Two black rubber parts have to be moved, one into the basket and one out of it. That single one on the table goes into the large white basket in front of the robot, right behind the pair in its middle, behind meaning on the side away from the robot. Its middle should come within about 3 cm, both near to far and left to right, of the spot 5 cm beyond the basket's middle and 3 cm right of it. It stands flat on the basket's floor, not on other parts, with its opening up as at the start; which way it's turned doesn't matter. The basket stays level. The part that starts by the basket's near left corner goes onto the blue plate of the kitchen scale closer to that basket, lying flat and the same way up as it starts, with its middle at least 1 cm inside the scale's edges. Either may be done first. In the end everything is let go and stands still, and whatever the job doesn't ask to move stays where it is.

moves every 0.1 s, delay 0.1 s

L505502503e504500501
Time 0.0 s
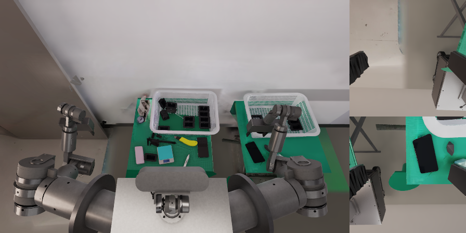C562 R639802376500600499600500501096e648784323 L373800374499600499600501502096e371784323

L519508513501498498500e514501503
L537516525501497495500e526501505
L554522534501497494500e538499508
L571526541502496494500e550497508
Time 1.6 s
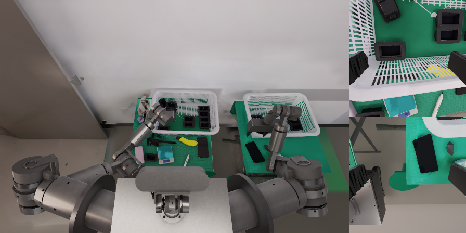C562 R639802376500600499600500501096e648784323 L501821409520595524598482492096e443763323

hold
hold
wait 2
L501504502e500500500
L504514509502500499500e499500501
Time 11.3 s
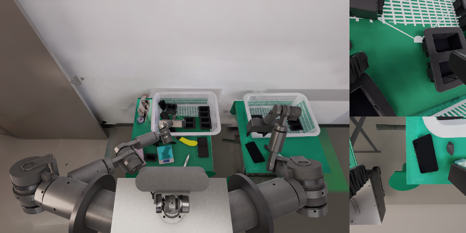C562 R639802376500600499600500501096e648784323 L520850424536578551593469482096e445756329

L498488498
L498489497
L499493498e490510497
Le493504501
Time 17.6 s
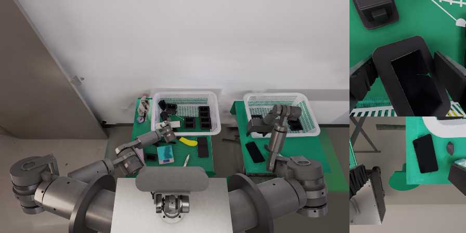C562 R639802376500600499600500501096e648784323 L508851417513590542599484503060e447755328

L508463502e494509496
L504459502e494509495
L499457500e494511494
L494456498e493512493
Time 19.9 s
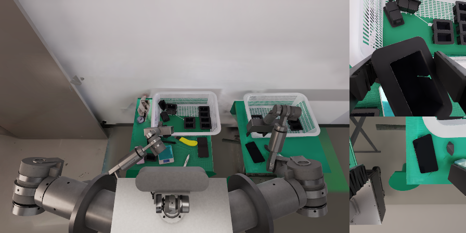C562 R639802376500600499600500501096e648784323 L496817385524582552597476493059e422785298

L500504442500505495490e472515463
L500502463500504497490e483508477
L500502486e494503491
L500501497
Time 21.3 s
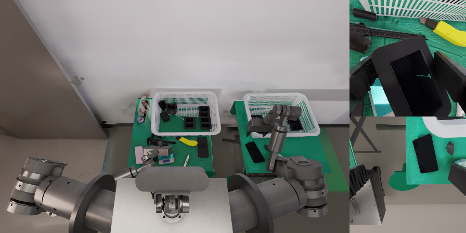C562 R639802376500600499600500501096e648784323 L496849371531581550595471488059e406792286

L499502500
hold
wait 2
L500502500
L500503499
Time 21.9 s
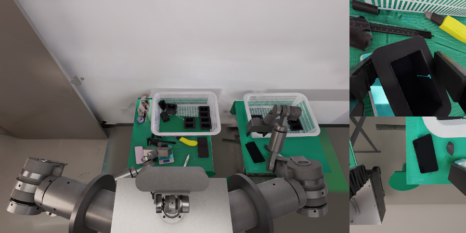C562 R639802376500600499600500501096e648784323 L496850371531581550595471488059e405792287

L500503499
L500503500
L500502500
L500502500
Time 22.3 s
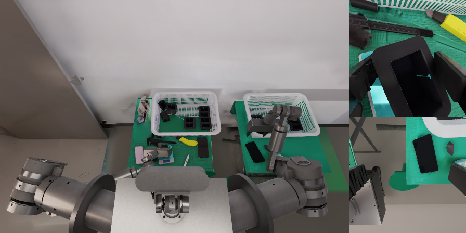C562 R639802376500600499600500501096e648784323 L496851371531581550595471488059e405792287

L500502500
L500502500
L500503500
L500503499e497500506
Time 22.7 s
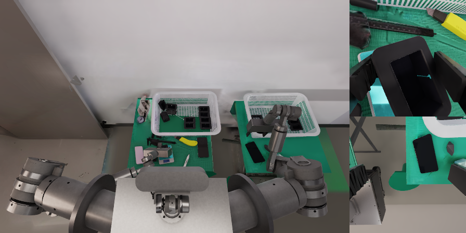C562 R639802376500600499600500501096e648784323 L496852371531581550595471488059e405792287

L500502499e497500506
L500502501
L501502500
hold
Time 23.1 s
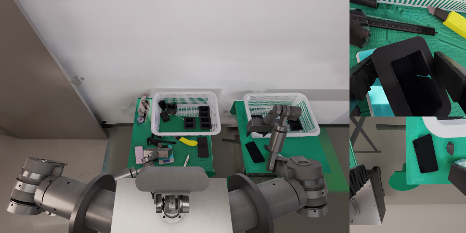C562 R639802376500600499600500501096e648784323 L496853371531581550595471488059e404792288

hold
hold
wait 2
L500500500499499500528
L500500500499499500528
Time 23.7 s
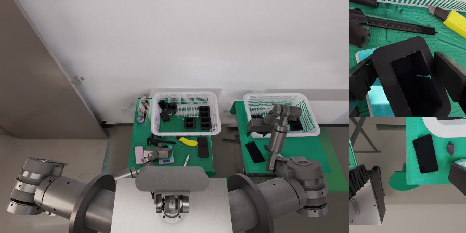C562 R639802376500600499600500501096e648784323 L496853371531581550595471488070e404792288

L500500500500500500516
hold
hold
hold
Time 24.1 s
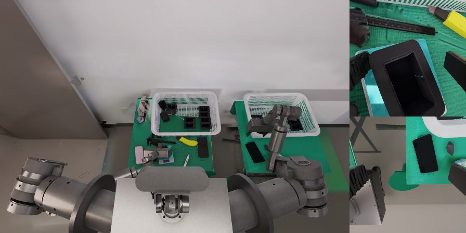C562 R639802376500600499600500501096e648784323 L496853371531581550595471488086e404792288

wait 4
L495498502e497500500
L483492506499498501500e492502501
L466485510498496503500e486502502
L452478512497496504500e480503503
L443472510496496505500e476503503
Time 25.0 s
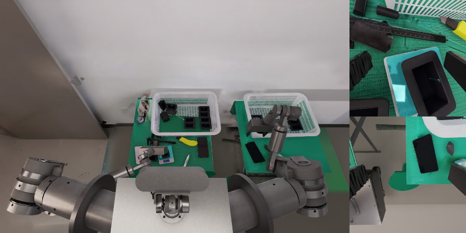C562 R639802376500600499600500501096e648784323 L482847374525584549597475494086e398793289

L435467508496497505500e473503503
L431463503496498504500e470502502
L430462498496499504500e470501503
L434460493496501504500e471500503
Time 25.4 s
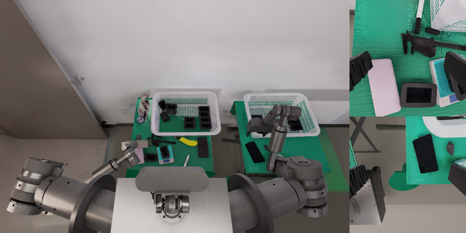C562 R639802376500600499600500501096e648784323 L452831375517589543598482499086e387794290

L442464491497502504500e475499503
L450468489498503503500e478499502
L464477490499503502500e483499500
L479486494e491499501
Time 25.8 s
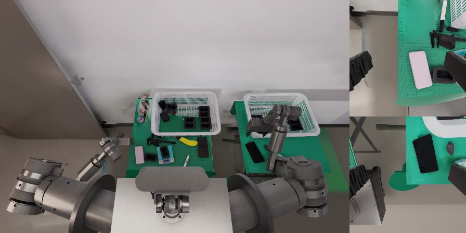C562 R639802376500600499600500501096e648784323 L430817370514591539599486495086e377794290

L492495498e497500501
hold
hold
hold
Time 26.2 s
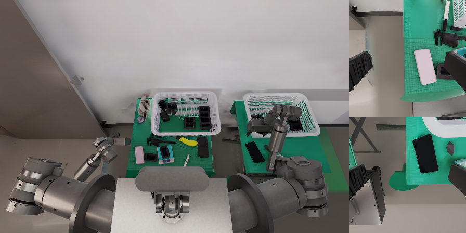C562 R639802376500600499600500501096e648784323 L428816369514591539599486495086e375794290

hold
R496502502501498500500e498501499
R483508507502492500500e494503497
R465516512504484501500e488506494
R447522514507477502500e482509489
R429527512508472503500e478510486
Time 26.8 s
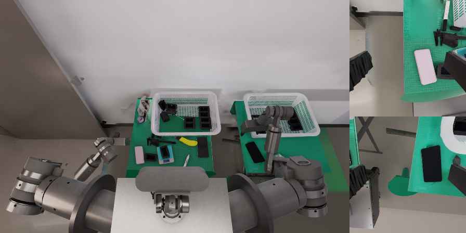C562 R624808382498600506597500523096e643786320 L428816369514591539599487495086e375794290

R411529507509468505500e475510484
R395527498510465508500e473510482
R381524486511464511500e472510480
R376519471511465513500e472509478
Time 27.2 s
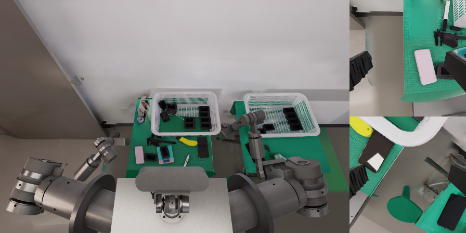C562 R579820382479596518572503569096e632790313 L428816369514591539599487495086e375794290

R375513457510466514500e472508478
R382505447508470514500e473506480
R391499441508473515500e476504480
R407494439507477515500e481503481
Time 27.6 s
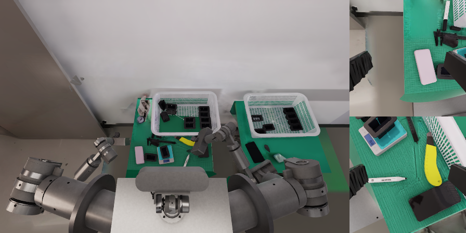C562 R527822360450585515532502595096e621793304 L428816369514591539599487495086e375794290

R429492445504482512500e485502485
R449492457503487509500e488501489
R471495474502493505500e493501493
R491499490e498500497
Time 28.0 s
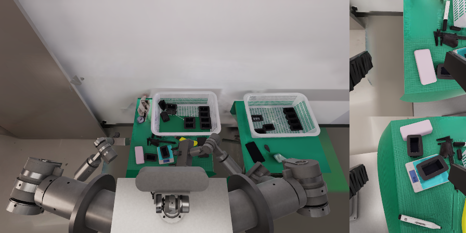C562 R504819342436577508512500599096e616794299 L428816369514591539599487495086e375794290

R498500498
hold
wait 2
R497501501e499500500
R489506505e494498503
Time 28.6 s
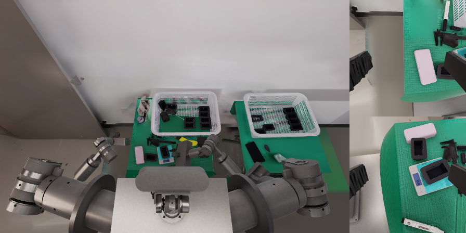C562 R503819342436577508512500599096e614793299 L428816369514591539599487495086e375794290

R480512510499500501500e487497506
R472517513499500502500e482495507
R467522515499500502500e477493509
R464526515e473491511
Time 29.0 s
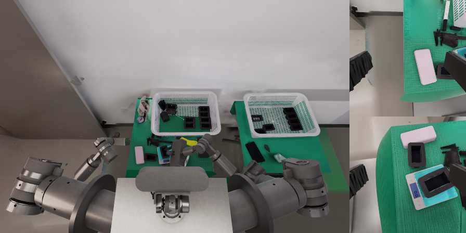C562 R491827347434575507512501599096e607791302 L428816369514591539599487495086e375794290

R464528514e471489512
R467529512e472488511
R470528511e473488510
R475525509501500499500e475488509
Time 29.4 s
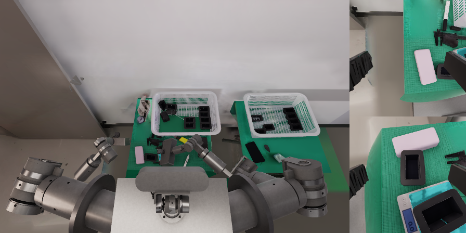C562 R477840353434575507512502599096e597787306 L428816369514591539599487495086e375794290

R481521506501500498500e479489507
R487517504e484491506
R492509502e491495503
R497503501e496498501
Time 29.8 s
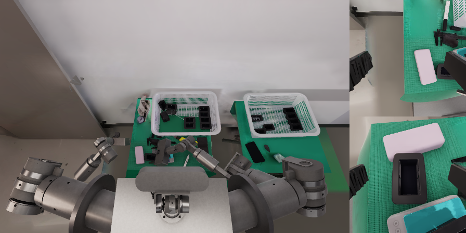C562 R471847355436576507512500599096e590783308 L428816369514591539599487495086e375794290

hold
hold
hold
hold
R501504500501500499482
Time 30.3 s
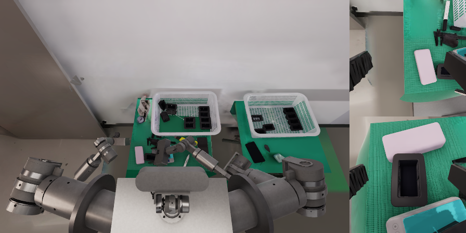C562 R471847355436576507512500599096e589783308 L428816369514591539599487495086e375794290

R501508500501499499482
R500509500500499500494
R501509500
R501508500
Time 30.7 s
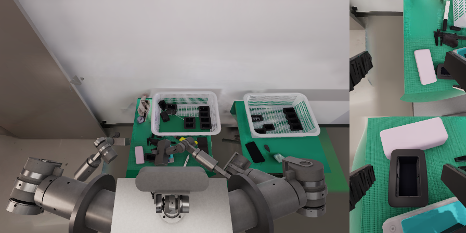C562 R471851355436577508511499599078e589783308 L428816369514591539599487495086e375794290

R501507500
R500504500
R500504500
R500505500
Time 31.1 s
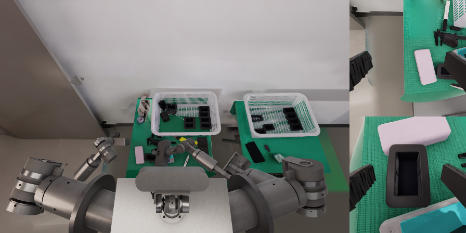C562 R471853355436577507511500599078e589783308 L428816369514591539599487495086e375794290

R500505500
R500504499
R500504499
R500504500
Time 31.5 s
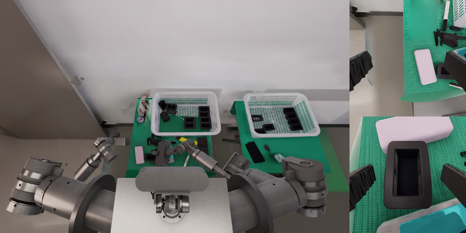C562 R471855355436577507511500599078e588783308 L428816369514591539599487495086e375794290

R500503500
R500503500
R500503500
R500502500e502500505
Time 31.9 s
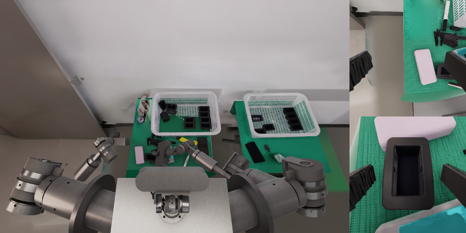C562 R471857355436577507511500599078e588782309 L428816369514591539599487495086e375794290

R500502500e502500505
R501503501
R500503500
R500502500
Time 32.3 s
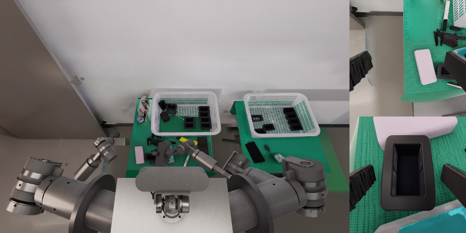C562 R471858355436577507511500599078e588782310 L428816369514591539599487495086e375794290

R500502500
R500503500
R500502499
R500502499
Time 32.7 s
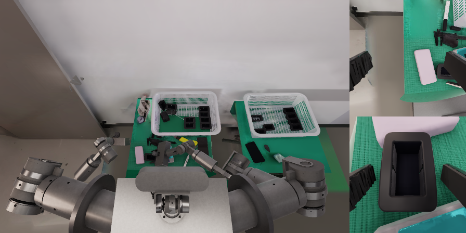C562 R471858355436577507511500599078e588782310 L428816369514591539599487495086e375794290

R500502500
hold
hold
hold
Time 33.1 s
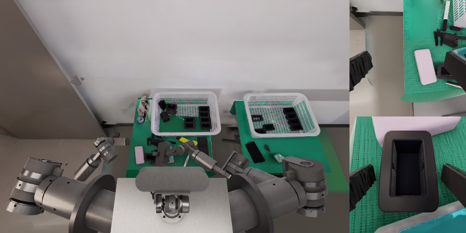C562 R471859355436577507511500599078e588782310 L428816369514591539599487495086e375794290

hold
R500500500500500500460
R500500500500500500460
R500500500500500500460
R500500500500500500460
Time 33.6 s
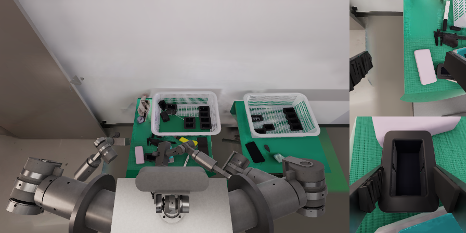C562 R471859355436577507511500599049e588782310 L428816369514591539599487495086e375794290

R500500500500500500460
R500500500500500500460
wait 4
R500497500e501500500
R500489500e503501499
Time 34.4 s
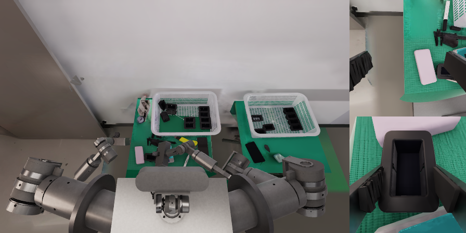C562 R471858355436577507511500599049e588782309 L428816369514591539599487495086e375794290

R501480502499502500490e505503499
R503471504498504501490e508504498
R507464506499505501490e510506497
R513461509499507500490e512506497
